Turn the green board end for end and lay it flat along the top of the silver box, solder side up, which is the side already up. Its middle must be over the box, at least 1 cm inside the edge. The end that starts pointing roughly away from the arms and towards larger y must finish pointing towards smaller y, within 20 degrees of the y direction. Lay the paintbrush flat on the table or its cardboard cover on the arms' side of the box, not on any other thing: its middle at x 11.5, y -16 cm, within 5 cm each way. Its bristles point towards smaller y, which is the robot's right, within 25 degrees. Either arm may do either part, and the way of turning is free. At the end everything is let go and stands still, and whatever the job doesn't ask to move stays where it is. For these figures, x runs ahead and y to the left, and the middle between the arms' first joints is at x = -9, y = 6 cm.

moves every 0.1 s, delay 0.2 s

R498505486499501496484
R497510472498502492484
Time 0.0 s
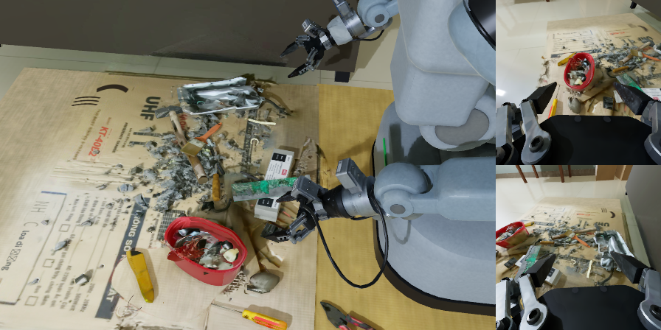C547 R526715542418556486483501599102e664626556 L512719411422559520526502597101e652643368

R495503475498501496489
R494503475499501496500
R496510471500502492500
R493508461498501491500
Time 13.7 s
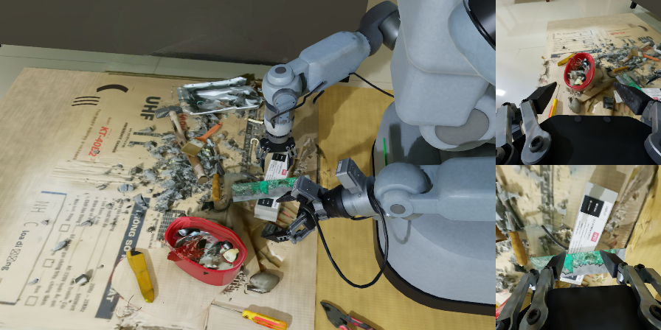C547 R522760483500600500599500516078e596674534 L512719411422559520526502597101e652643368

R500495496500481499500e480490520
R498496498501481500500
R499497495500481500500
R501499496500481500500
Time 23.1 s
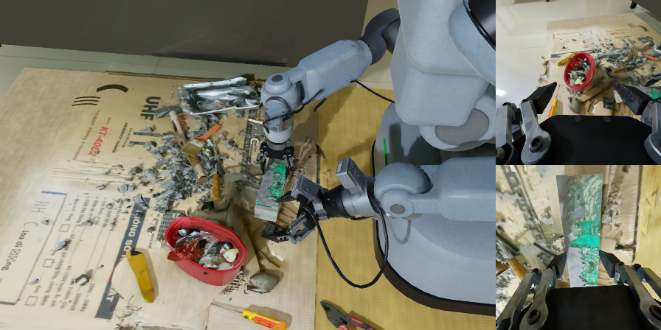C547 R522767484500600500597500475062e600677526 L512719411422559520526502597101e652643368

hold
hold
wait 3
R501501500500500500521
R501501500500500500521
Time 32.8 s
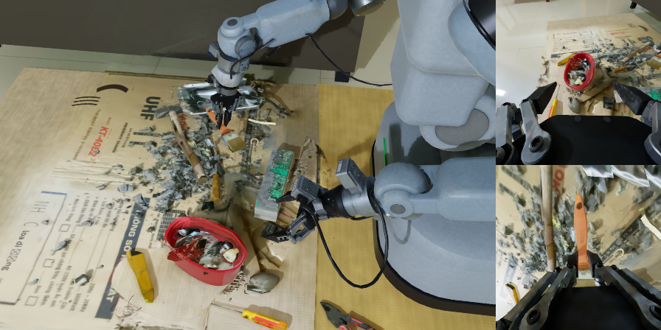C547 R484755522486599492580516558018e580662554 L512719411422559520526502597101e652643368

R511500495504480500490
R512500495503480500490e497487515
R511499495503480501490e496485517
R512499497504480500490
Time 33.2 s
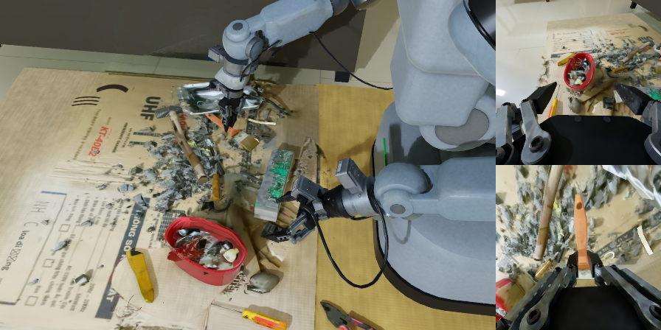C547 R489756519488599493561513579018e580659558 L512719411422559520526502597101e652643368

R512500494503480500490
R512500494503480500490
R513500496503480500490e490481516
R512499494503480500490e487478518
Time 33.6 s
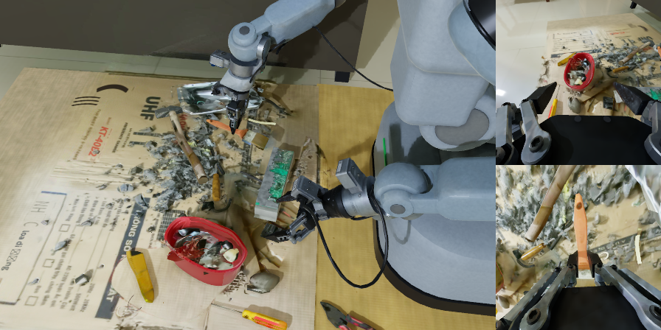C547 R494756518490599494535509593018e578654563 L512719411422559520526502597101e652643368

R513499498504480500490
R514500494503480500490
R515500494502480500490e477468516
R513499497503480500490e472465514
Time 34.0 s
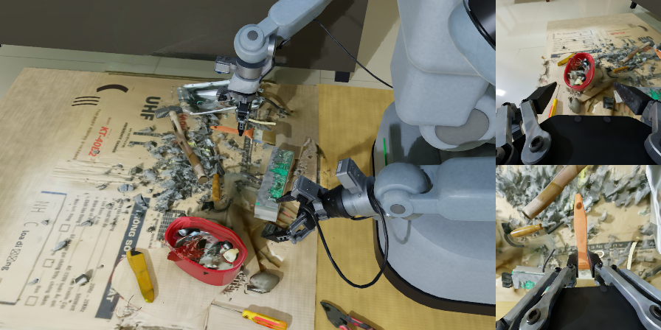C547 R500756515491599495508506600018e573646569 L512719411422559520526502597101e652643368

R513499499504479500490
R515500497503479500490
R517500496503480499490
R517500497503480499490e475472501
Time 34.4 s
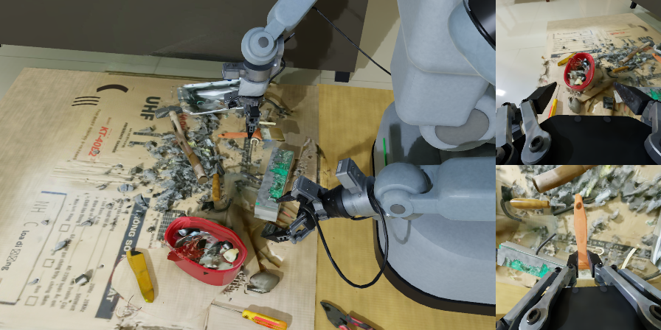C547 R505756513492600495479503598018e564634573 L512719411422559520526502597101e652643368

R516499497503479500490
R517499497503479500490
R520500495502480499490e481480497
R520500495502480499490e480480495
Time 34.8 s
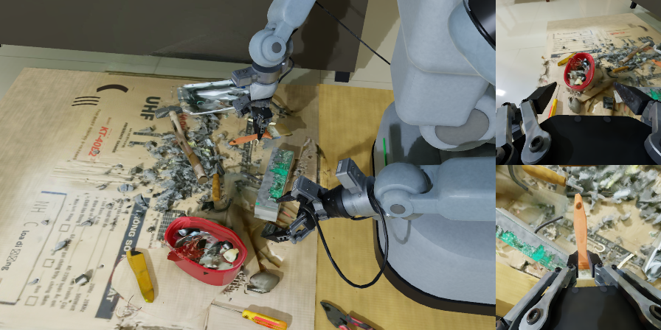C547 R512756512494600497452500588018e557625573 L512719411422559520526502597101e652643368

R519499498502479499490
R521499498502479499490
R523500498502480499490
R525500497501480499490e482483492
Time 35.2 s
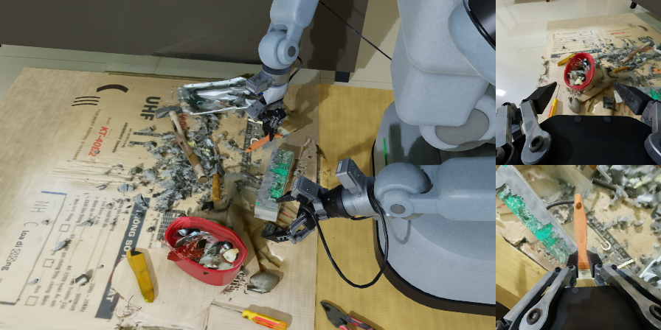C547 R520756510496600498428498570018e550618572 L512719411422559520526502597101e652643368

R527500500501480499490e481481491
R527499503502479499490
R532500505502480498490
R534500505501480498490
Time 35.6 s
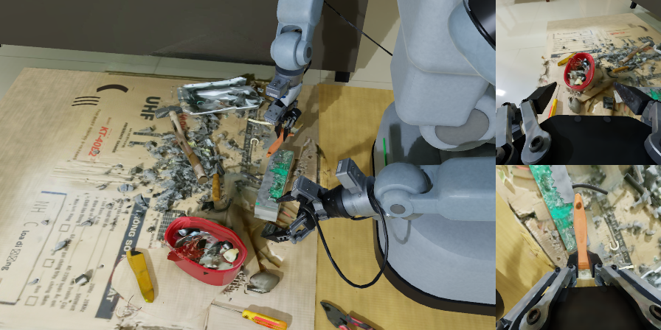C547 R531756510498600499411498546018e545612570 L512719411422559520526502597101e652643368

R536504506501482499490e483488487
R536507507501484499490e479491483
R530507508501486499490
R518517506501492499490
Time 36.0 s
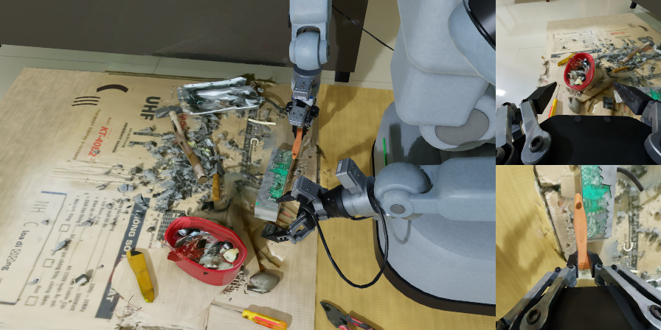C547 R545757512499600500402499522018e541610566 L512719411422559520526502597101e652643368

R509524502500496500490e487514481
R506525501e486514479
R506520504
R505514503501499499490
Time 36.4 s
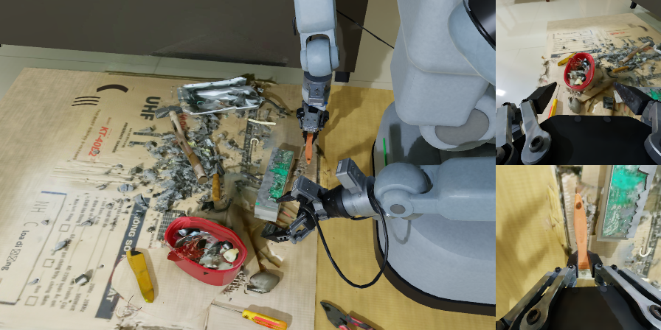C547 R549765513500600500401500514018e536612561 L512719411422559520526502597101e652643368

R502512501
R500511499e491506486
R501510499e491505485
R500509501
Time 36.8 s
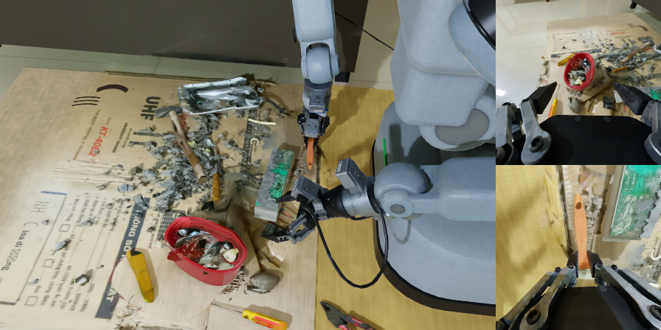C547 R551770514501600500401501514018e534615557 L512719411422559520526502597101e652643368

R500508502
R501508500
R501508499e495506489
R501506499e494503489
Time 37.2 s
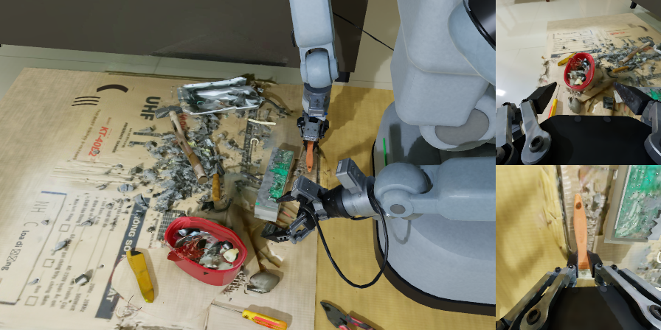C547 R550773514500600500401500514018e532617554 L512719411422559520526502597101e652643368

R500503500
hold
hold
hold
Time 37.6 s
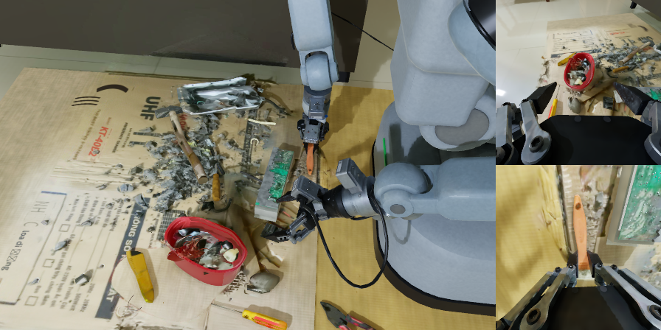C547 R551774514501600500401501514018e531618551 L512719411422559520526502597101e652643368

R500501500500499501523
R500501500500499501523
R501500500500500500519
R500500499500500500506
hold
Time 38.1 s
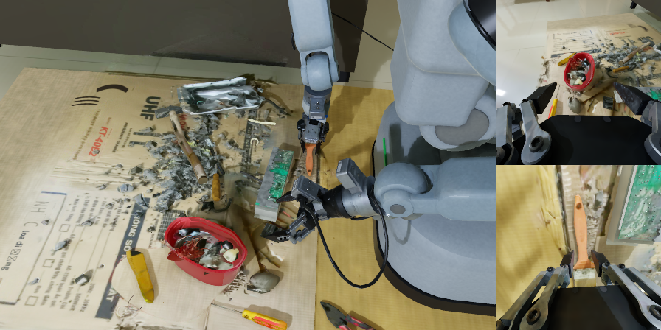C547 R551774514500600500401500513039e531618551 L512719411422559520526502597101e652643368

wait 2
R500486499
R500472499
R499459500
R500453501
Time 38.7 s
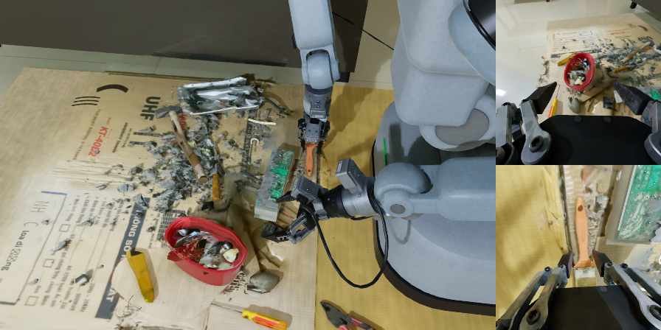C547 R551769513500600500401500513040e531614553 L512719411422559520526502597101e652643368

R500456500
R499462500e495463501
R499478500e495477496
R499492500
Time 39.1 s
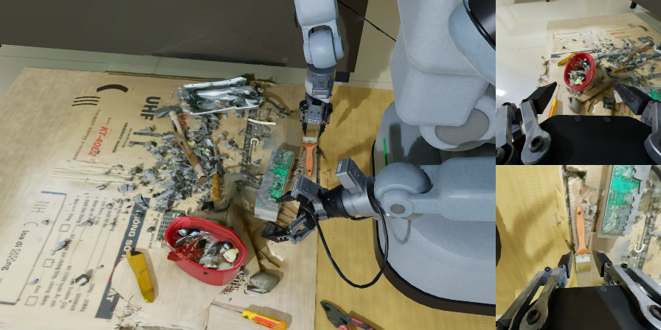C547 R551752514500600500401500514040e531602557 L512719411422559520526502597101e652643368

hold
hold
hold
hold
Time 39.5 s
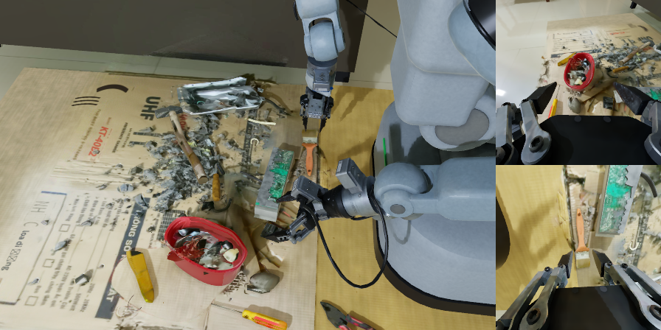C547 R551750513500600500401500513040e530598556 L512719411422559520526502597101e652643368

hold
hold
hold
hold
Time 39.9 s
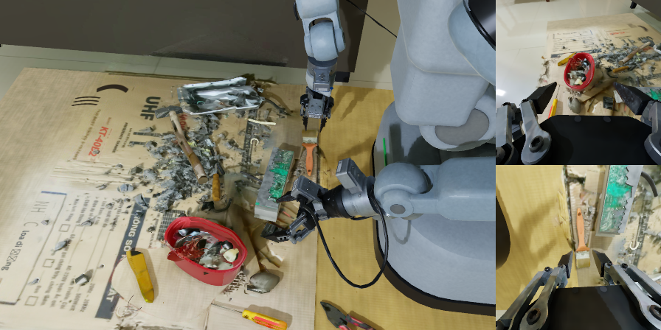C547 R551750514500600500401500513040e530597556 L512719411422559520526502597101e652643368

hold
hold
hold
hold
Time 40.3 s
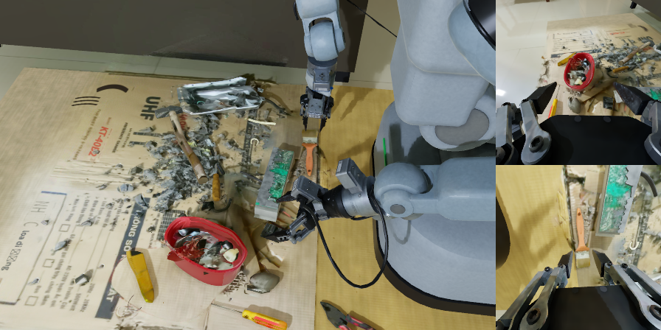C547 R551750514500600500401500513040e530597556 L512719411422559520526502597101e652643368

hold
hold
hold
hold
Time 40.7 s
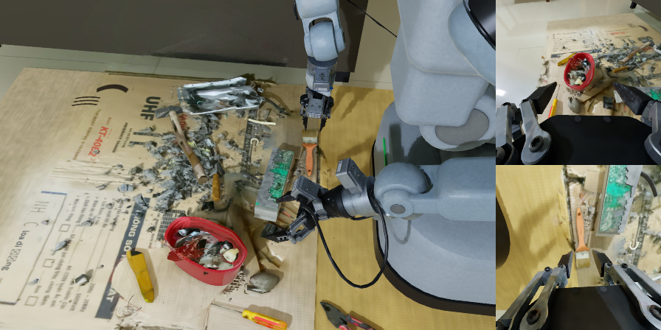C547 R551750514500600500401500513040e530597556 L512719411422559520526502597101e652643368

done
